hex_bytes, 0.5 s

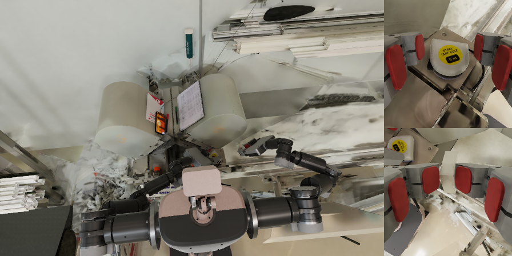R 284 1292 705, -29 87 40, 81 0 59, 16. L 114 1383 719, 56 67 49, 66 0 -75, 80. Camera 1428, -2 83 56, 100 3 0

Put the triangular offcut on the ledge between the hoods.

800800800800800800DA18388266AA7F37C17FF398
